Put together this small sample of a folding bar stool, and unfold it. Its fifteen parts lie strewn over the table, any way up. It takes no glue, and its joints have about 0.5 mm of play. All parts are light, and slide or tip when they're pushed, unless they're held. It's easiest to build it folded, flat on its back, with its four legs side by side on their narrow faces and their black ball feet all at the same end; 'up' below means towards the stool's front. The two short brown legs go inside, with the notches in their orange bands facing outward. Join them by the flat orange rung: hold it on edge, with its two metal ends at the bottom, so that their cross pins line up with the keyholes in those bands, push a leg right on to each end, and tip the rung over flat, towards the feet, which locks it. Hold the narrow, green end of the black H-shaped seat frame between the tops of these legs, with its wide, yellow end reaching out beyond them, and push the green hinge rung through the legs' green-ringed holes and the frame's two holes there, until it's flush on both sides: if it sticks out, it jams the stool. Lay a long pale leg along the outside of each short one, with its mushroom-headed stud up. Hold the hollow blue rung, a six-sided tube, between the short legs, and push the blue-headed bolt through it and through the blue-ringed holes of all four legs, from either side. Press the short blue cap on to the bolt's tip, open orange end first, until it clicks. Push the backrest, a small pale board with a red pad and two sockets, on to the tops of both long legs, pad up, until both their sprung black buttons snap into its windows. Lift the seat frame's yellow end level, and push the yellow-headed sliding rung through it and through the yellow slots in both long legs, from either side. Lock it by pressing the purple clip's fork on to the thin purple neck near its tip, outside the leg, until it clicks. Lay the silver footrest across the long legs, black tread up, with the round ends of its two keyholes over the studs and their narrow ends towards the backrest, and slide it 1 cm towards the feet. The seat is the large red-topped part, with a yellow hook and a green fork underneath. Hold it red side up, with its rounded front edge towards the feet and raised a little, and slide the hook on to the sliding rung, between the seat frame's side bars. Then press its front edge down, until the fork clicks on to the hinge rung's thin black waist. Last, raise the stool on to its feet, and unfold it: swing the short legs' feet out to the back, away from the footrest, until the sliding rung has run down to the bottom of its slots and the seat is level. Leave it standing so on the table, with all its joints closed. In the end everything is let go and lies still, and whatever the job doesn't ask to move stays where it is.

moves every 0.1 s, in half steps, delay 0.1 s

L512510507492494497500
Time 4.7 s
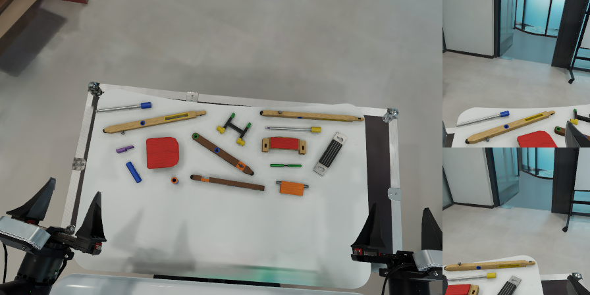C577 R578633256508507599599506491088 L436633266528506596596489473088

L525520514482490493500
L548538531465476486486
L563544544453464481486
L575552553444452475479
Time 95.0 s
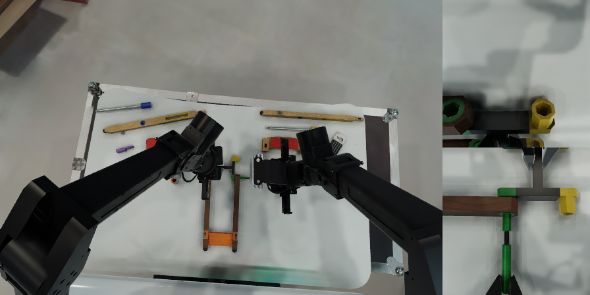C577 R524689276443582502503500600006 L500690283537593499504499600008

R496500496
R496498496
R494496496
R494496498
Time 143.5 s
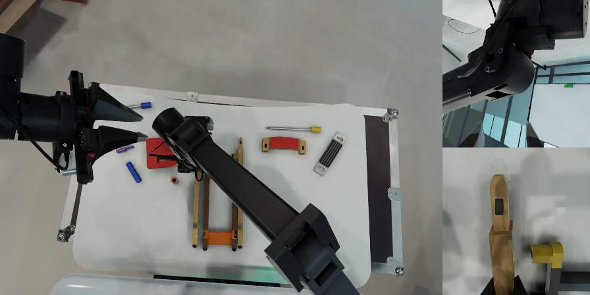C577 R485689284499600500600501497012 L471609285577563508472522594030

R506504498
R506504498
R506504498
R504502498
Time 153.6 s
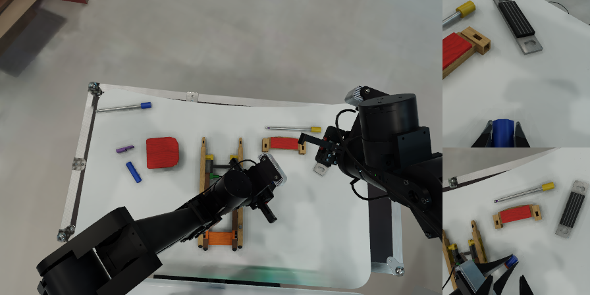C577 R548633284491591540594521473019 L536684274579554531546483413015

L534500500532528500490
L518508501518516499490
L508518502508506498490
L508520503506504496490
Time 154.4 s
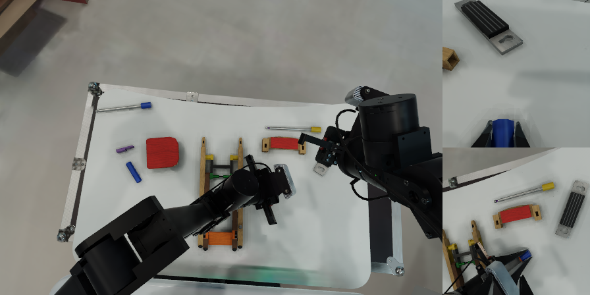C577 R548633284491591540594521473019 L541691274583550526530499405015

L502498504
hold
hold
hold
hold
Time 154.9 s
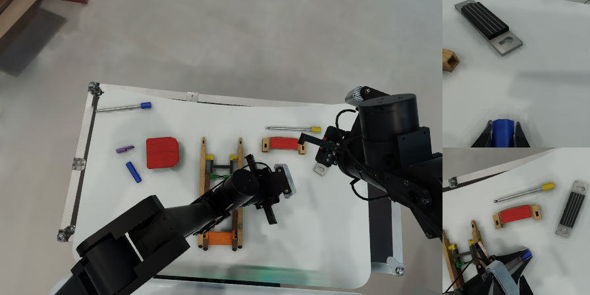C577 R548633284491591540594521473019 L541691274583550526530499405015

L500498502502500500514
L500498502502500500512
L494490500502500500510
L488482497
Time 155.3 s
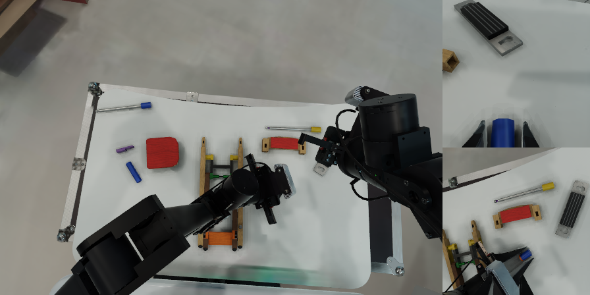C577 R548633284491591540594521473019 L541691274583550526530500404026

L480468495
L478458493
L472460504500502502500
L469468510498502508500
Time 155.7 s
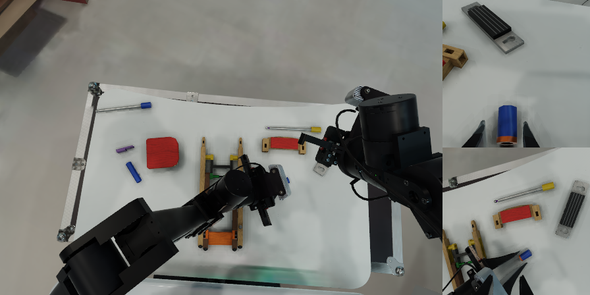C577 R548633284491591540594521473019 L537687273582550526530500405026

L440474532495504522500
L417476547494508532500
L394482563491508543500
L382488565489510549500
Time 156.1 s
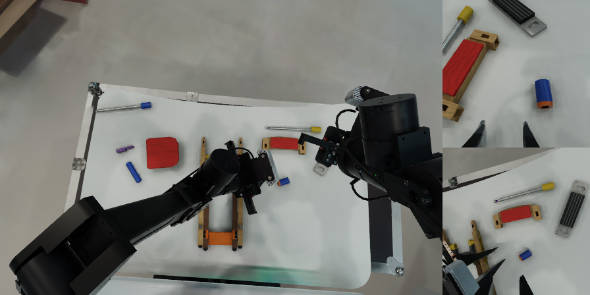C577 R548633284491591540594521473019 L525682282574562524529502404026

L375494560487512551500
L373500558485512553500
L371500556485512553500
L371502558487512555500
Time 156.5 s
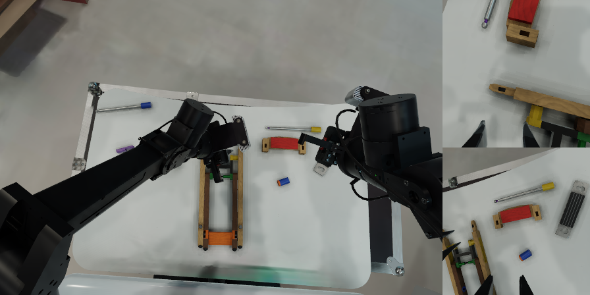C577 R548633284491591540594521473019 L502679297553583517524504403026

L367508554485510555500
L367506554485510555500
L367506556485510555505
L367506558483510555505
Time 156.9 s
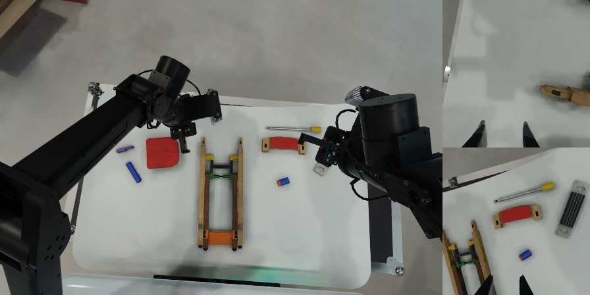C577 R548633284491591540594521473019 L479680311524597509518505402027

L373510552483510553500
L379512546483508549500
L410510530486508537500
L435506514490506527500
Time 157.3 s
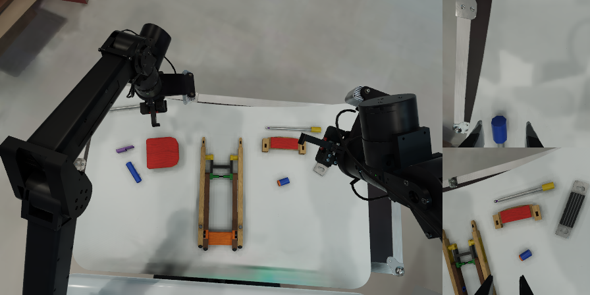C577 R548633284491591540594521473019 L457682324495600502513503401030

L470500500493504514500
L490496495495502508500
L498494492
L499496490
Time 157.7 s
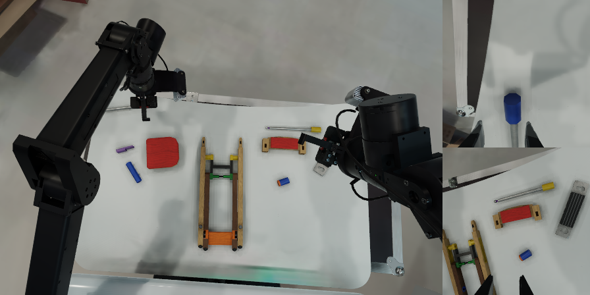C577 R548633284491591540594521473019 L451683326487599499511501401030

L500496492
L500496492
L500496494
L500496496
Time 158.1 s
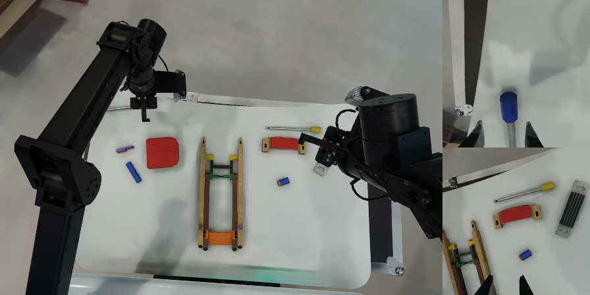C577 R548633284491591540594521473019 L451683325486599498510500401030

L500496498
hold
L500496502
L500496502
hold
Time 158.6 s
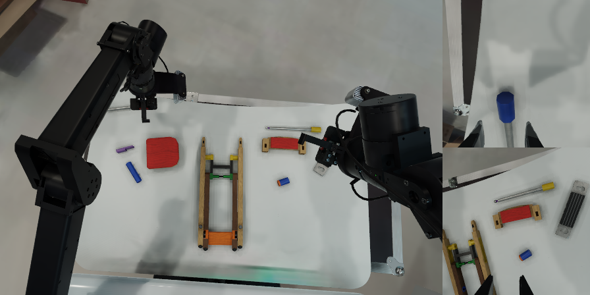C577 R548633284491591540594521473019 L451683325485599498510499401030

hold
hold
L498506500
L498514500
L496524502
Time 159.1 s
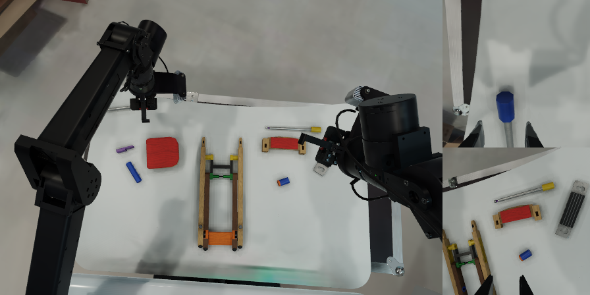C577 R548633284491591540594521473019 L451683325485599497510499401030

L496524504
L496522504
L496520502
L496520500
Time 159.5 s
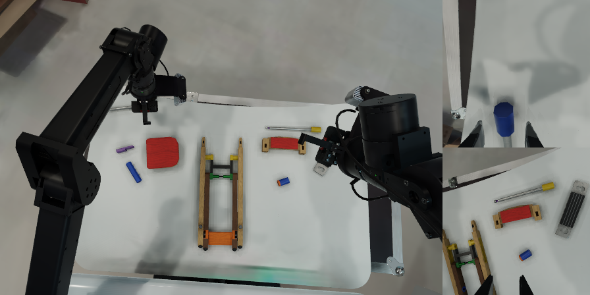C577 R548633284491591540594521473019 L451687325485599498510499401030

L496516502
L496514504
L496514504
L496512502
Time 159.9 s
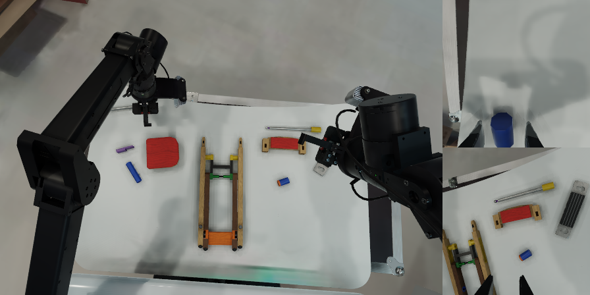C577 R548633284491591540594521473019 L450690325485599498511499401030

L498508500
L498508498
L498506500
L498504500
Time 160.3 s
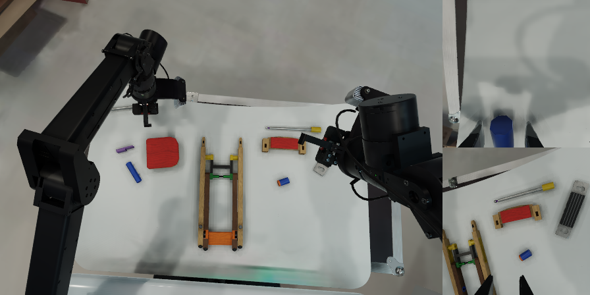C577 R548633284491591540594521473019 L450691325485599498511499401030

L498504500
L498504500
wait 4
L500502500500500498470
L500502500500500498470
L500502500500500498483
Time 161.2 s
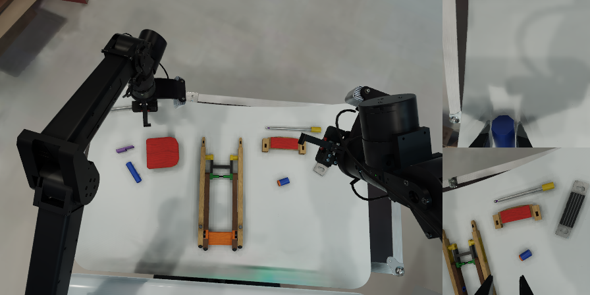C577 R548633284491591540594521473019 L450691325485599498510500401016

L502502498500500498487
L502502498500500498487
L502502500500500498487
hold
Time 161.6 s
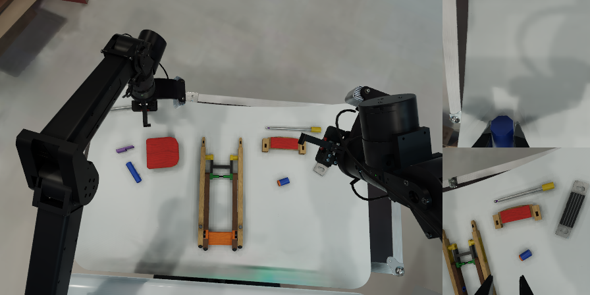C577 R548633284491591540594521473019 L450691325485599498510500401014

hold
R494498494502490498500 L502492498
R485496489506480496500 L502484498
R449508485511464491504 L502472498
R415522485517454489500 L502462498
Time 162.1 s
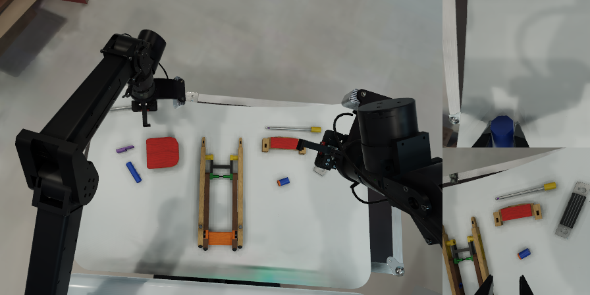C577 R546633283489591541596520480019 L450690325486599498510499401014

R385542489517456491505 L484456503
R375550496515464491500 L468454504
R368556500516468493500 L442450506
R368562498514468493500 L424446507
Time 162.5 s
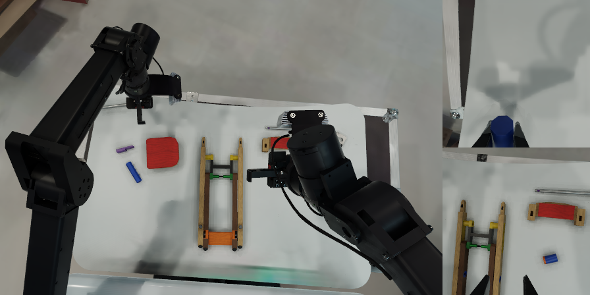C577 R525642279482588544598515509024 L447685325488599497510499401014

R368560500516470493500 L432454504
R366560500516470493500 L448462501
R366558502514472495505 L478476499
R364554504514474497505 L494484498
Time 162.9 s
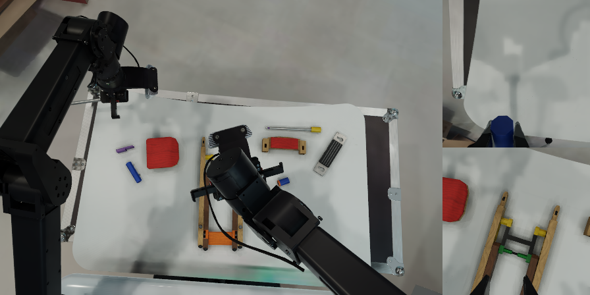C577 R500655277477586546595509530025 L435679326488599498511499401014

R366556504514478495500 L500488500
R366560504512480495500 L500488502
R368562504510482497500 L500488502
R370562504510482497500 L500488500
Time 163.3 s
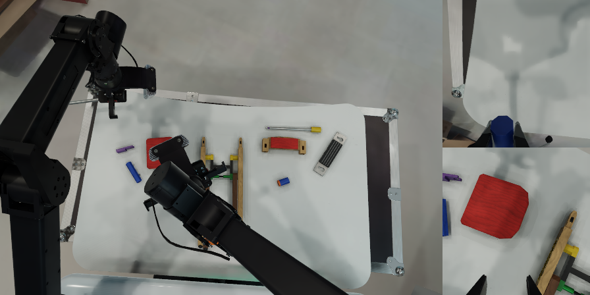C577 R474667277472584547589505544029 L435678326488599497511499401014

R376560504510484497500 L500492500
R380558503508486498500 L498492500
R412544503506490498500 L496498500
R444532501504494496500
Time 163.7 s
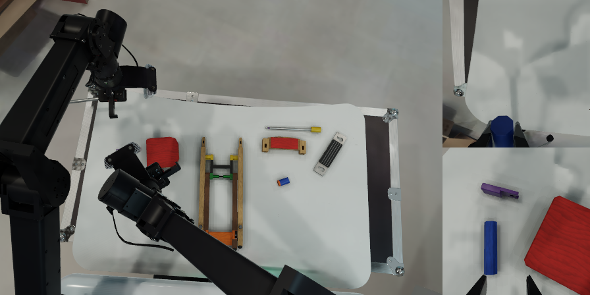C577 R451679278468582547584502554029 L435677326487599498510499401014

R476516503
R492506502
hold
hold
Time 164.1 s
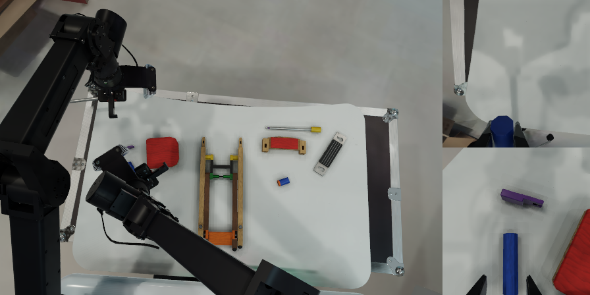C577 R445682278468582547584501555029 L435677326487599498510499401014

hold
hold
hold
hold
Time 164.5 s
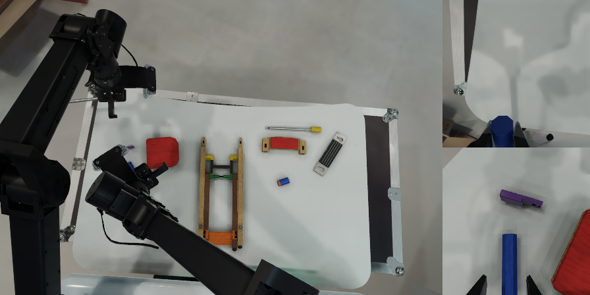C577 R446682278468582548584500555029 L435677326487599498510499401014

R498508502
R498514506
R497522508
R495522510
R495518512
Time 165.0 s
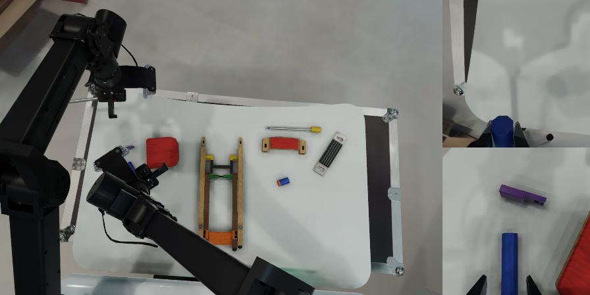C577 R445685278469582547583499555029 L435677326487599498510499401014

R495512512
R495510510
R495510510
R495512508
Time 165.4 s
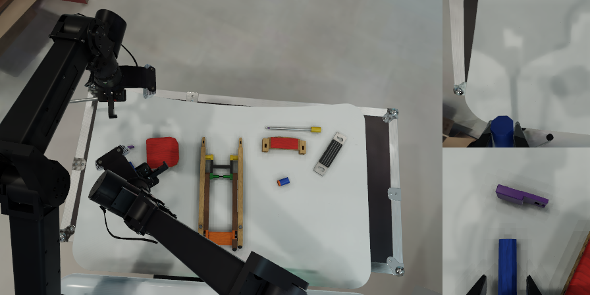C577 R445688280469582548583499555029 L435677326487599498510499401014

R495510508
R496504506
R498500506
R498498504
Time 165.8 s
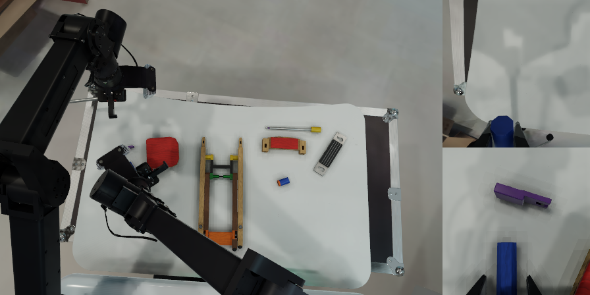C577 R444690280469582548583499555029 L435677326487599498510499401014

R498498504
R498498502
hold
hold
hold
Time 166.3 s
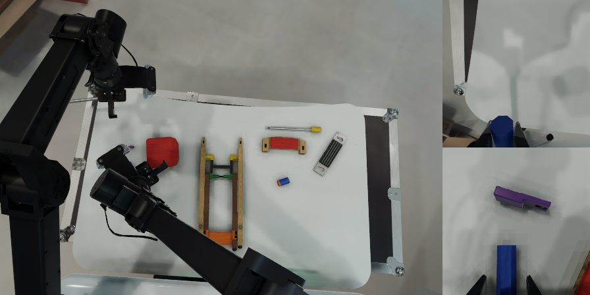C577 R444690281469582548583500555029 L435677326487599498510499401015

R500500500500500500471
R500500500500500500471
R500500500500500500484
R500500500500500500486
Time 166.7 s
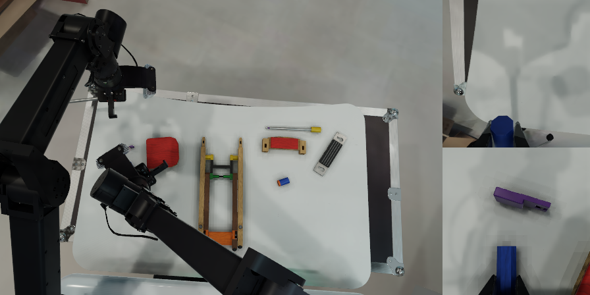C577 R444690281469582548583500555014 L435677326487599498510499401015

R500500500500500500486
R500500500500500500486
R500490500 L503500490500486500490
R500480500 L505502480498472500490
R500470500 L509504457498444500490
R500458500 L514506439498422498490
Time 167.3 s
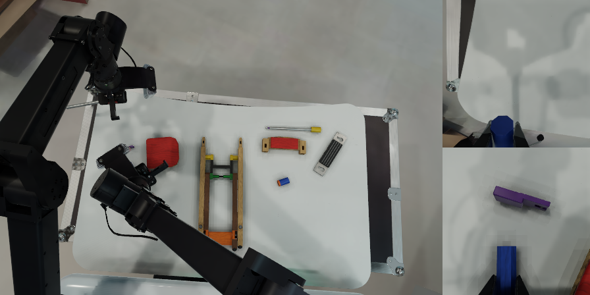C577 R444690281469582548583500555014 L435677323486599496521499402014

R516454495502490500490 L520506431500404498490
R531460488500482498490 L524508430502394496490
R567464478500466496490 L522510429500390496490
R590466470500452496490 L522510429500390496490
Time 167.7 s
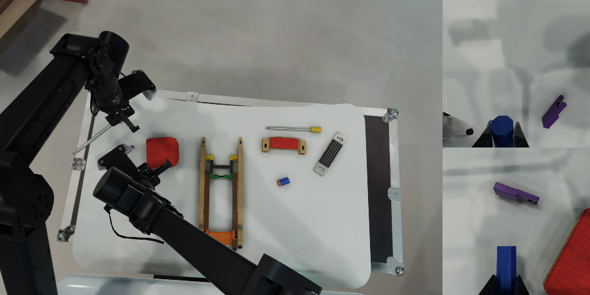C577 R450684278467583544579499561014 L437678309490599488571498429014

R608466465500440494490 L522508431500390498490
R610468463500434496490 L524508430500390498490
R615478455500430494490 L524508430500390496490
R617486453500428494490 L524510430500390496490
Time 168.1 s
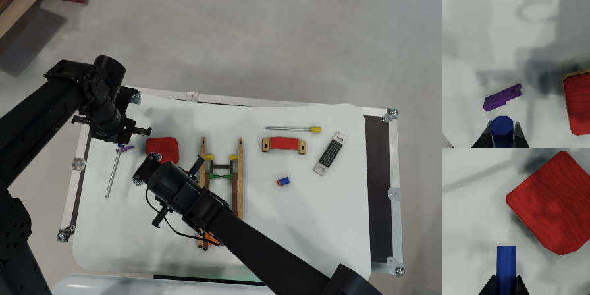C577 R472679271458586528554498584014 L440679295499599484599499488014

R615496453500430494490 L522510433500390496490
R613504451498432492490 L522510433498392496490
R589512456498446492490 L524510432498392496490
R564512464496458494490 L524510432498390496490
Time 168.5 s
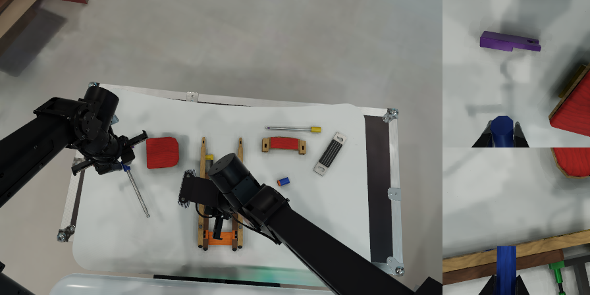C577 R494678264454588510517498598014 L443680281509599487585499552014

R531516476498474498490 L522510435498390496490
R513520485496486500490 L520510435498390496490
R499520490496494502490 L518510443498402498490
R498520494 L517510451498414498490
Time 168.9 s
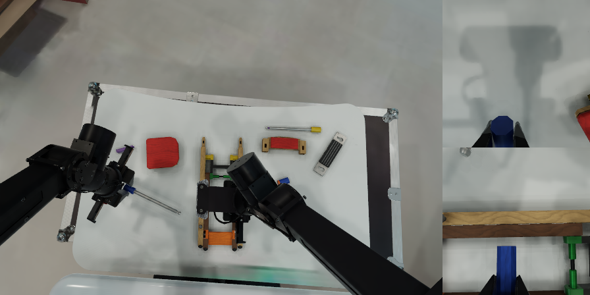C577 R500681261455589503503498600014 L446681267515599495536499593014

R498512492 L512514471498442498490
R500506492 L505520486498466498490
R498504492 L502532496498486500490
R500504492 L502544498
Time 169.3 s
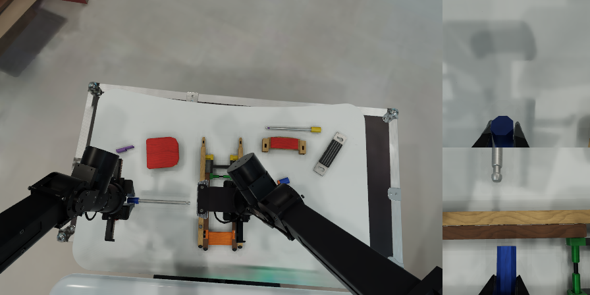C577 R500683261455589503503498600014 L447684262517599500505499600014

R498502492 L502542498
R500502492 L502532500
R500502494 L502518500
R502502494 L500510496
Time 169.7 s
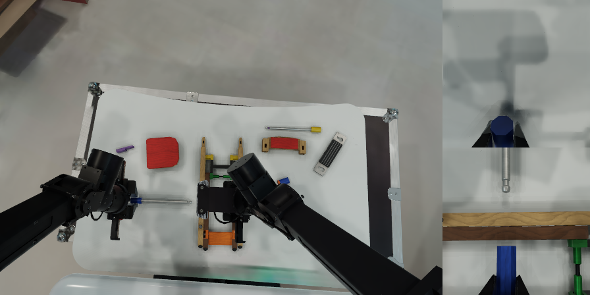C577 R500683261454589502503499600014 L448689263517599501503499600014

R502502496 L500508494
L500508494
L500506494
L500506494
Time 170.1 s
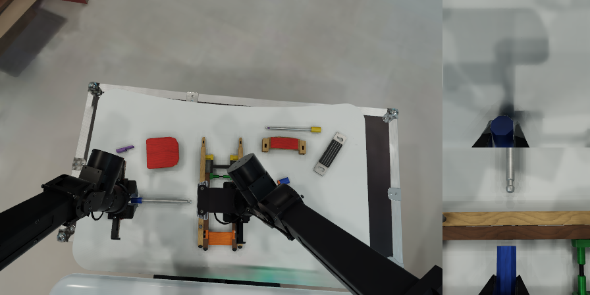C577 R500683260454589501502500600014 L448690263517599501503499600014

L500504496
L500504496
hold
hold
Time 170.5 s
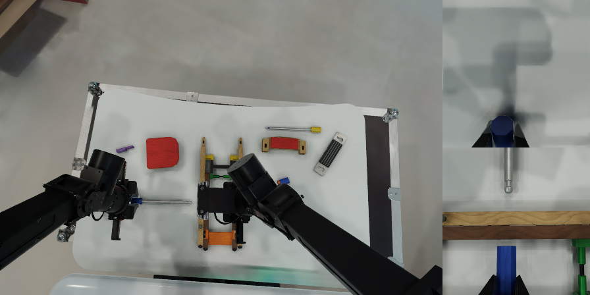C577 R500683260454589501502500600014 L448690262517599500503500600014

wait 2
R498502500
R498506500 L502500500
R498510502 L506500500
R496512502 L508500500
R494512502 L508500502500498500490
R492510504 L510498503
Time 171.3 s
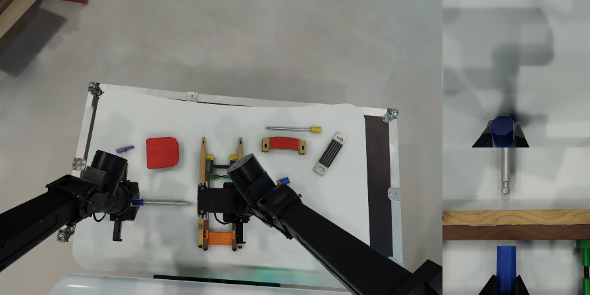C577 R500685260455589500502501600014 L448690261516599499503500600014

R490504503 L508498503
R488500503 L506498502
R490498503
R492498504
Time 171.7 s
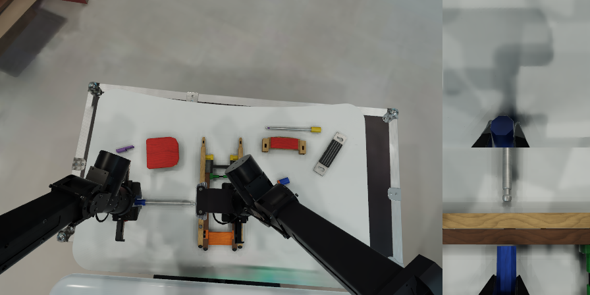C577 R499686260455589500502501600014 L450690261516599499503500600015

R494498504
R494500502
R494500502502500504490
R494500504502500506490
R496502502503500510490
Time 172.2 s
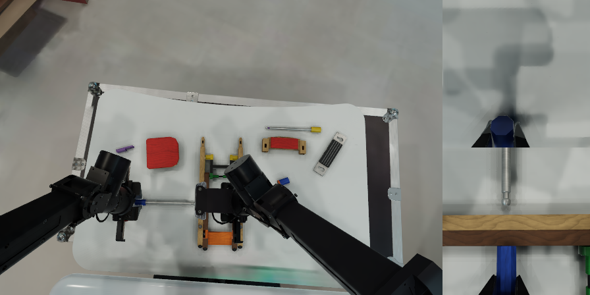C577 R498686260454589501502500600014 L450690261516599499503500600015

R498502500501500510490
R500502500501500510490
R498502502501500510490
R498502502501500512490
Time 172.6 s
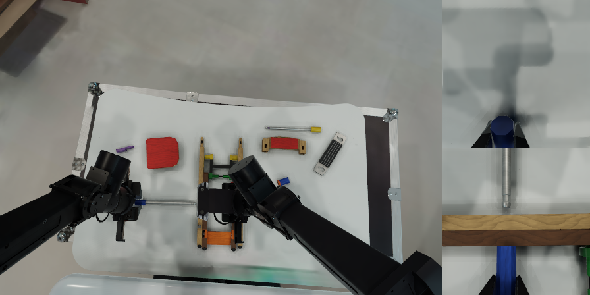C577 R498687260450586501502500600014 L450690262516599499503500600015

R500502502501500512490
R500502502501498510490
R500504502500498508490
R500508500
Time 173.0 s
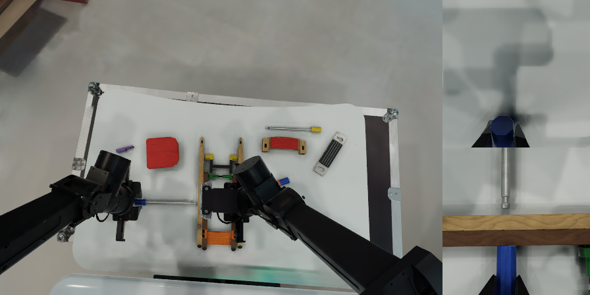C577 R498687261445583501502500600014 L450690262516599499503500600015

R500510500
R500508500
R500506500
hold
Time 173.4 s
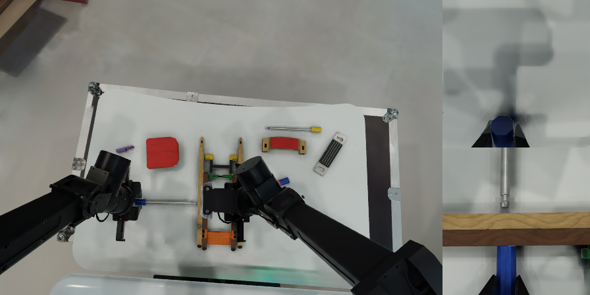C577 R498689261444583501502500600014 L450690262516599500503500600015

hold
hold
hold
hold
hold
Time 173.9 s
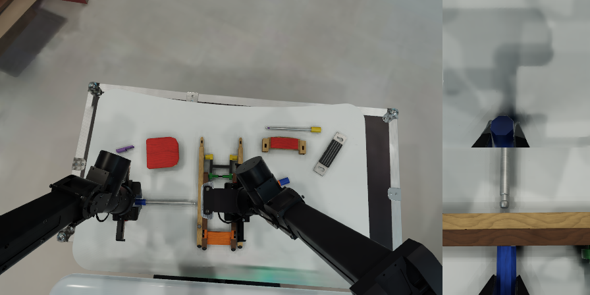C577 R498689261443582501502500600014 L450690262516599500503500600015

hold
L500500502
hold
L504500502
L508502500
L510502499
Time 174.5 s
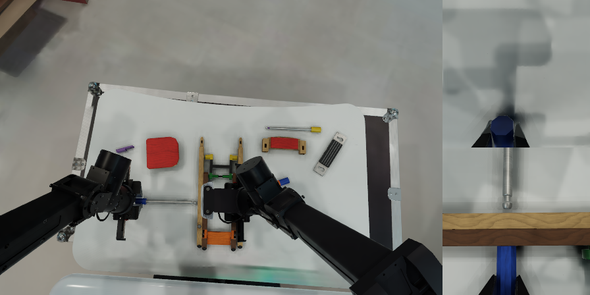C577 R498689261443582501501500600014 L450690262516599500503499600015

L512502499
L512502499
L512502499
L510502497
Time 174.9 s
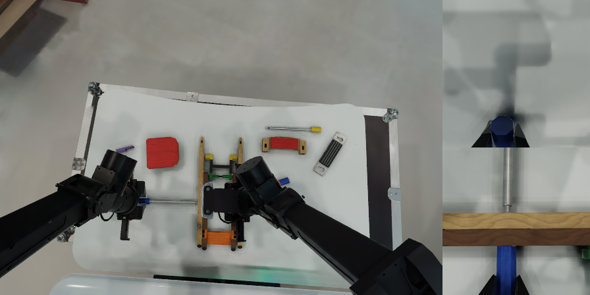C577 R498689261443582501501500600014 L453690262516599500503500600015

L506502500
hold
hold
hold
